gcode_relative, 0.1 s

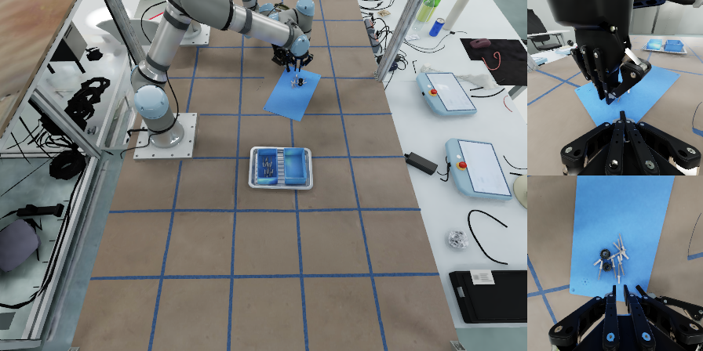R 599 21 39, 0 0 -100, -97 24 0, 18. L 554 42 16, 35 -75 -56, -90 -43 0, 0. Camera 419 -1112 993, 0 48 -88, 100 -1 0

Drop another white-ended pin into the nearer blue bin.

T1 G91 G1 X-0.1 Y0.0 Z-5.6 A0.0 B0.0 C0.0 S13.0
